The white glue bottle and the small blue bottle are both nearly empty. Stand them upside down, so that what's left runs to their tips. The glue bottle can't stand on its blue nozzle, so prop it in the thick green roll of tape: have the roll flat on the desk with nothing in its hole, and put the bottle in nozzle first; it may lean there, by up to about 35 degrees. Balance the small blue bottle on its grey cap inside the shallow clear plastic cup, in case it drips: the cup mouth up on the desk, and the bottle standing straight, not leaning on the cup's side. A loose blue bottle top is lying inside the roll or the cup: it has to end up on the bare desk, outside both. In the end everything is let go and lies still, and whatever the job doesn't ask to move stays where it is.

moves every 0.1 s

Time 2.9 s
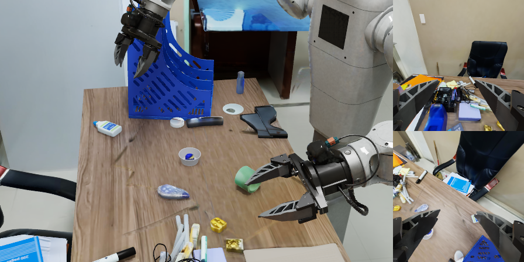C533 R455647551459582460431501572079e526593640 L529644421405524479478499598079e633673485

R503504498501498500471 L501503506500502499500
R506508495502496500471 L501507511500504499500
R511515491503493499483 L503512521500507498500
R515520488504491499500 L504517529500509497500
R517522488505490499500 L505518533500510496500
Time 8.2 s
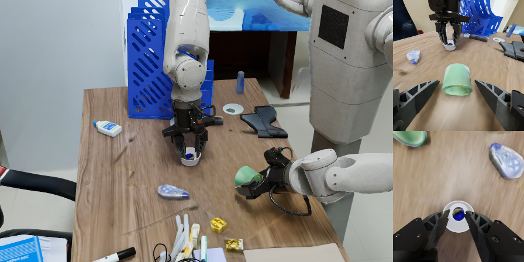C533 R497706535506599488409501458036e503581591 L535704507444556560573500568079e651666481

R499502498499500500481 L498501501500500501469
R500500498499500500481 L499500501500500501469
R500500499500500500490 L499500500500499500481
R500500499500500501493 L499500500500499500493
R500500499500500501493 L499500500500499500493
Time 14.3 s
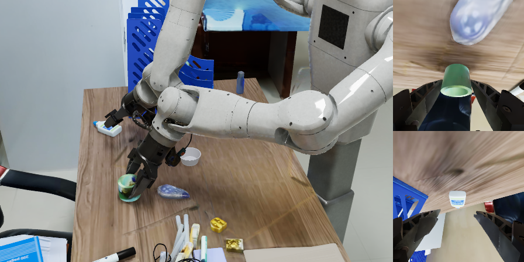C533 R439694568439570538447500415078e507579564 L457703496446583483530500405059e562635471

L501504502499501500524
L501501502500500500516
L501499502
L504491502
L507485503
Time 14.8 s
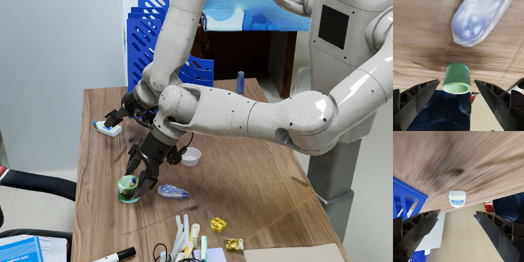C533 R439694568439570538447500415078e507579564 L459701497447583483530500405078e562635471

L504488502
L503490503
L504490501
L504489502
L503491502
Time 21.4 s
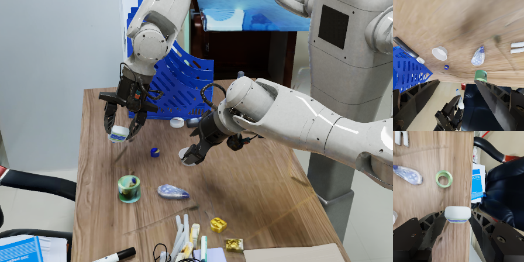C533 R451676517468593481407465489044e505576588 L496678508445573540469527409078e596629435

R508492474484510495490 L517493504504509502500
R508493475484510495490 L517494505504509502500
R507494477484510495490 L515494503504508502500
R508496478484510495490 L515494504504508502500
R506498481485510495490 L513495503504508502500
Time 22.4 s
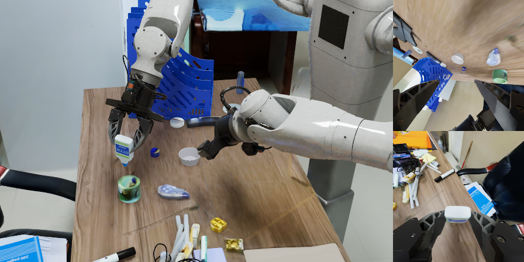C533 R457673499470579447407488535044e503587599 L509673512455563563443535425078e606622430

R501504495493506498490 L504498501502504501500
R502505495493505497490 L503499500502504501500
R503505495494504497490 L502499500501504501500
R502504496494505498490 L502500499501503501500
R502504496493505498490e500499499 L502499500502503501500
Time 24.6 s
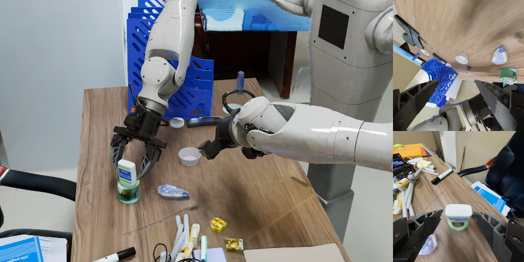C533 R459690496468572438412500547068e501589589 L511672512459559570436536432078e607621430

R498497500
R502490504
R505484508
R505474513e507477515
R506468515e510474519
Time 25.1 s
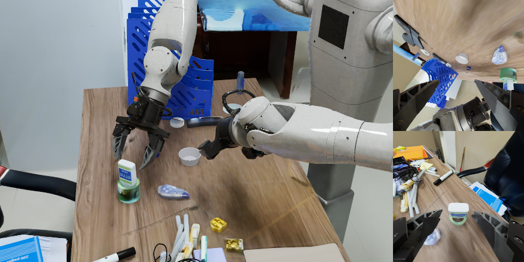C533 R461683499468572439412500547070e502584593 L511672512459559570436536432078e607621430

R503478509
R500491503
R500500501
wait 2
R504500506500499500500
R508499511500498501500
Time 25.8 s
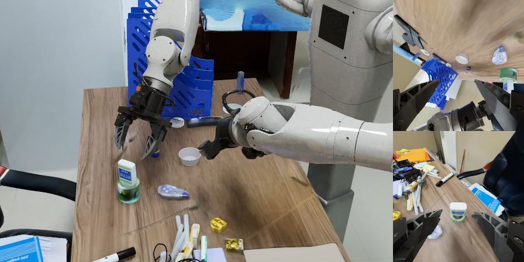C533 R462679502467572438411500546070e504580597 L511672512459559570436536432078e607621430

R515497519499496502500
R521495525499494502500
R523495528499494502500
R522493527498495502500
R523494528498495502500
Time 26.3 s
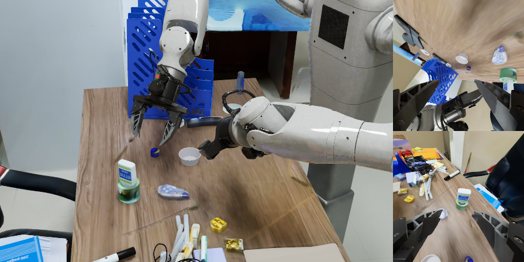C533 R472677515471569434407496536070e510578612 L511672512459559570436536432078e607621430

R523493528499495502500
R523493528499495502500
R522493527498495502500
R522494528498496501500
R521493528498496501500
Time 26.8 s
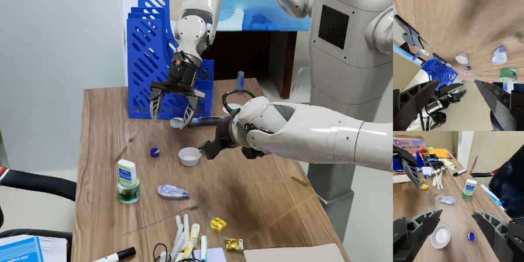C533 R483675528475567430404493528070e519579629 L511672512459559570436536432078e607621430

R521492527498496502500e531499529
R520491527499497502500e528485517
R520491527499497502500
R519492529500497502500
R520495531501497501490
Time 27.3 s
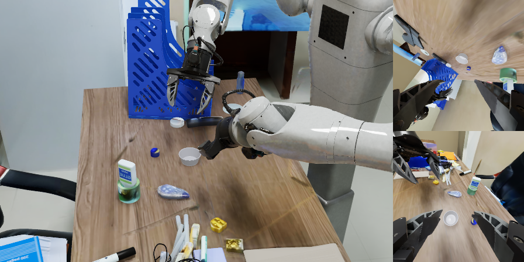C533 R495671544479565427402491520068e533569635 L511672512459559570436536432078e607621430

R520496531501498501490
R519496532501499501494
R520496532501499501500
R520496532
R520497532502500499500
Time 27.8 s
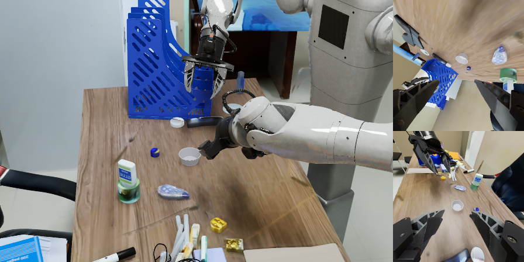C533 R505669559480564426402489517060e542556631 L511672512459559570436536432078e607621430

R519498533
R518498533
R518499533502502499500
R517499533503503499500
R517499533503503499500
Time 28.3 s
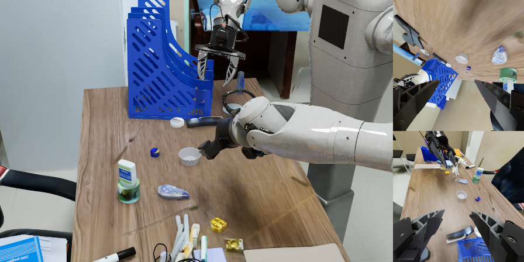C533 R514668575479567428402490519060e550548627 L511672512459559570436536432078e607621430

R517500534503504499500
R517501534503505499500
R515501534503505499500e519496502
R515501534503506498500e522497504
R514501534503507499500
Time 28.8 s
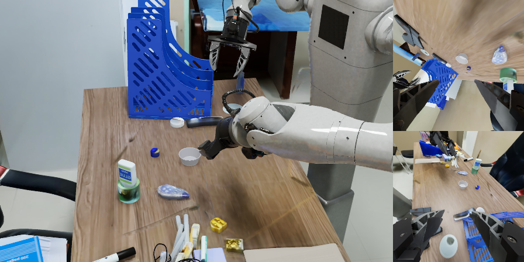C533 R522668591476570433404492526060e557546627 L511672512459559570436536432078e607621430

R516502534504507499500
R516503534504508498500
R516504534504508498500e522500505
R516505534504509498500e526502507
R513506533503510498500
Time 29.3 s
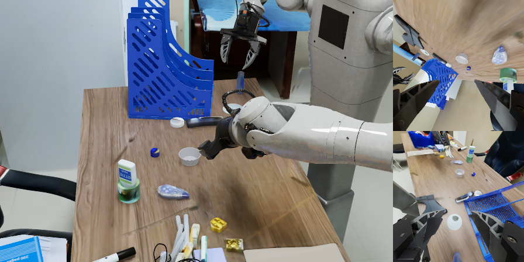C533 R530670608470575442408493538060e565545628 L511672512459559570436536432078e607621430

R514509533504511497500
R514511533504512496500e514505507
R514513533504512496500e516507510
R510514532503513497500
R509515529503514496500
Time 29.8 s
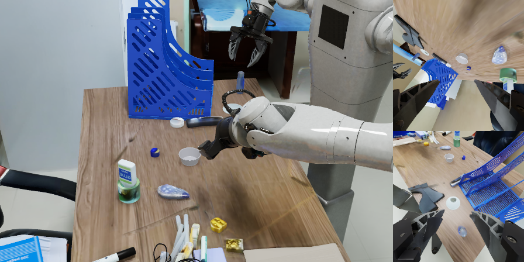C533 R536677625464581454418495557060e569548632 L511672512459559570436536432078e607621430

R506511518502509497500
R505510514501508497500e506505506
R504510515501510497500e507506506
R503509514501509497500
R503508511501507497500
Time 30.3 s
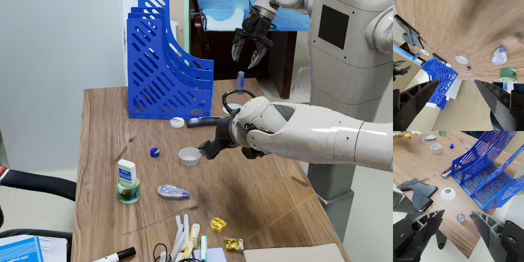C533 R538681632461584462428498569060e569550634 L511672512459559570436536432078e607621430

R503506507501504498500
R502505506501504498500
R501505506501505498500
R502505506500504498500
R502504505500503499500
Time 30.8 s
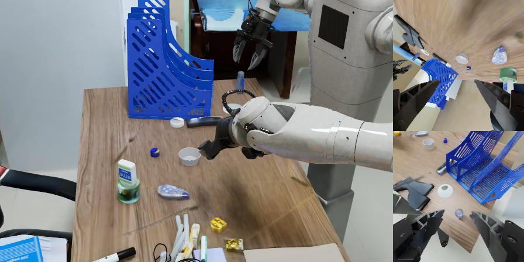C533 R539684635461586466433499574060e568551636 L511672512459559570436536432078e607621430

R502504505501503499500
R501504505501504499500
R501503503500503499500
R501502501
hold
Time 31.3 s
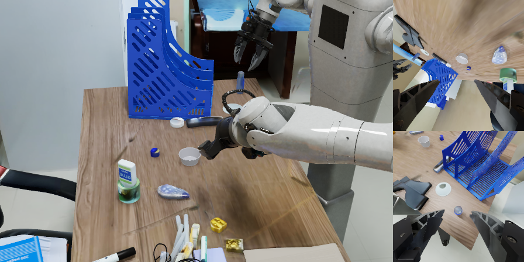C533 R540685636461586468436500577060e568553637 L511672512459559570436536432078e607621430

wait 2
R496509498500500500490
R493518495500500500490
R493521493499500500494
R495520494
R496516496
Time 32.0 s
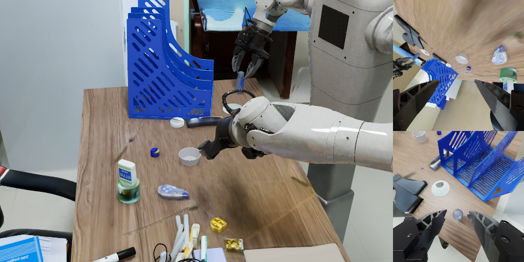C533 R537694635461586468436500577050e565559642 L511672512459559570436536432078e607621430

R497513497
R498509499
R499505499
R500502500500500500467
R500501500501500500467
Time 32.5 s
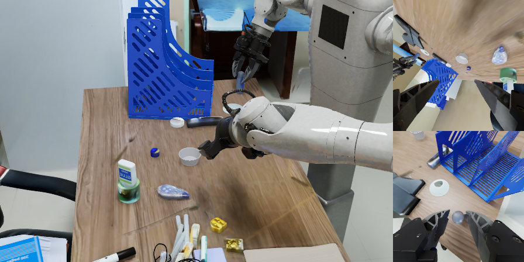C533 R536697634461586468436500577031e564562644 L511672512459559570436536432078e607621430

R500500500501500500480
R500500499500500500492
R500500500500500500492
R500500500500500500492
R500492500
R500484500
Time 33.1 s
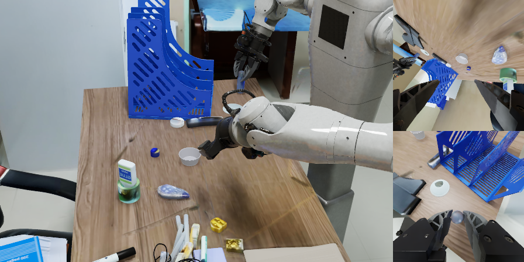C533 R537695634461587468436500577025e565560643 L511672512459559570436536432078e607621430

R499475501
R499471500
R499482501e499484486
R499494501e496494495
hold
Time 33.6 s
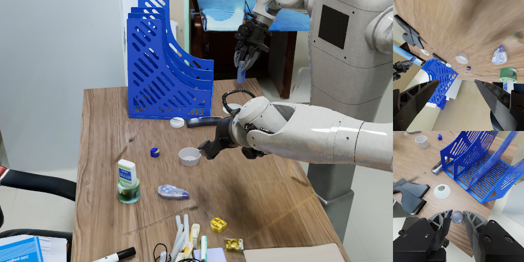C533 R537687634461587469437500577025e566553637 L511672512459559570436536432078e607621430

hold
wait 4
R499498493497501498490 L502499502501500500500
R498496487494502496490 L503497503503501501500
R497494477489504494490 L505495507505502502500
R496492471485505492490 L506494508506502502500
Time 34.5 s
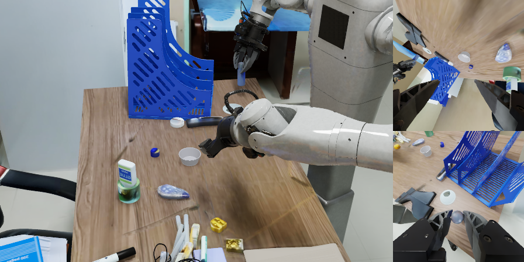C533 R536685627466585460441514580025e565553636 L512670514459555573434538435078e608622430

R496491467484505492490 L507493509507502502500
R495491467484505492490 L506493509508503502500
R495491466484506491490 L507493509508503502500
R495491467484506491490 L506494508507502502500
R495490466484505492490 L506494508507502502482
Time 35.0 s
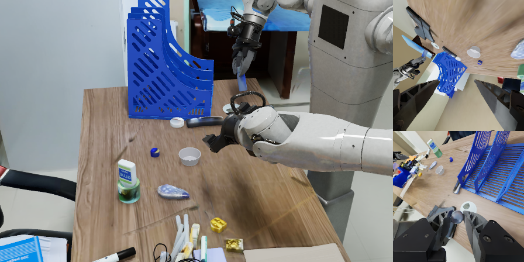C533 R534680610473575440456546577025e563554637 L515666519461543581430543444074e610623430

R494490466484505492490 L507493509507502502482
R494490466483505492490 L507493508507502502489
R495489467483505491490e490510507 L507493508507502502500
R495489468484506491490e490510506 L506493508507502502500
R496490469485506491490 L506493508508502502500
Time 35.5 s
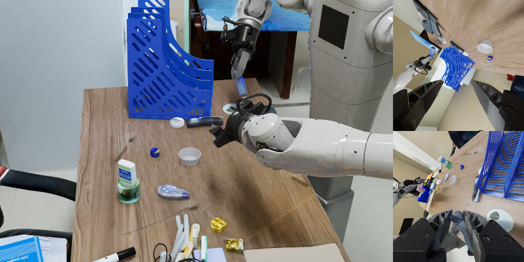C533 R532675593477559423474573564025e559559641 L518663523462530588425546452060e612626430

R496490468484505491490 L506493508508502502500
R495489468483505491490 L506494508507502502500
R495489469483506491490 L506494508507502502500
R495489469484506490490 L506493508507502502500
R496489470484506490490 L506494507508502502500
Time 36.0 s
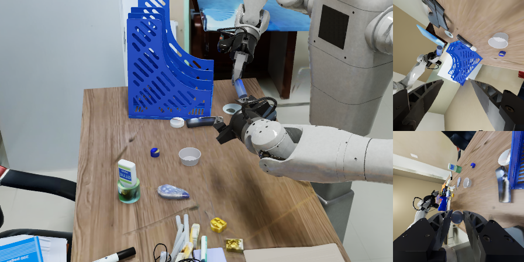C533 R529669577477540411495591542025e556567645 L521659527465517592422548461060e612628431

R496488471484505491490 L506494507508502502500
R496489472484506490490 L505495507507502502500
R496489473484506489490 L505494507507502502500
R498489475484506489490 L505495507508502502500
R498489476485507489490 L505495506508502502500
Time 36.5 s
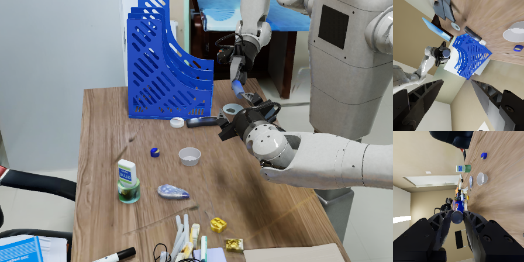C533 R527664564471520406517597515025e551576649 L524656530467503594418549470060e612631432

R498490478485507489490 L504496505507502502500
R498490479485506489490 L503497504507502502500
R500495487491503493490 L502498503505501501500
R500495489492503493490 L501499503504500501500
R497495489490505491490 L502497503505501502500
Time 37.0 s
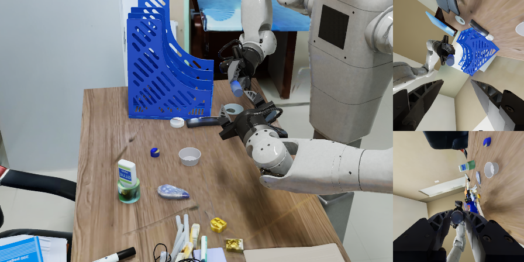C533 R526660556464507407534594494025e546585650 L525654531470493595416548477060e611634434

R499495489491504493490 L502498503505501501500
R499497491492503494490 L501499502504501501500
R498497492492503493490 L501499502504501501500
R499498493493503494490 L500499502504500501500
R499499495494502495490 L500499502503500501500
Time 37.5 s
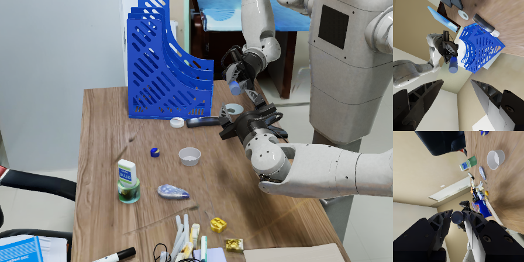C533 R525659552459499409543588480025e543592650 L526654532471487595414548480060e610637435

R499499497496501497490
R498500497496501497490 L500499501502500501500
R497500496495502495490 L501498501503501501500
R498500495494502494490 L501499502504501501500
R499500497496501497490
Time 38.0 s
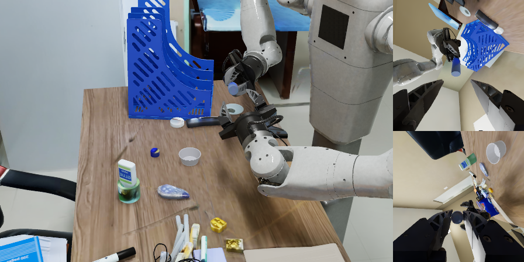C533 R524658550456495410549582471025e540596650 L526654532472482594413547483060e610638436

hold
hold
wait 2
L499501509500500500490
L499503517500500500490
L501503516500500500494
